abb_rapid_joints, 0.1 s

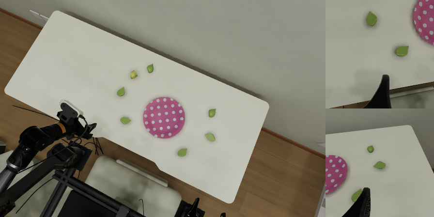R joints 2 1 -30 0 62 6, 108 -306 327, 86 1 -50, -3 -100 -7, 100. L joints -7 40 -41 -5 62 -2, 175 268 293, 49 -17 -85, -13 -98 12, 71. Camera 234 -54 1097, 16 8 -98, 46 -89 0
T_ROB_R: MoveAbsJ [1.7,1.5,-29.8,-0.3,61.9,5.6], vmax, fine, tool0;
T_ROB_R: g_MoveTo 99.8;
T_ROB_L: MoveAbsJ [-7.4,40.0,-40.8,-4.8,62.3,-1.8], vmax, fine, tool0;
T_ROB_L: g_MoveTo 71.0;

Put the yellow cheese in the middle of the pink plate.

T_ROB_L: MoveAbsJ [-6.4,64.6,-51.9,-4.3,62.5,1.7], vmax, fine, tool0;
T_ROB_L: g_MoveTo 58.5;
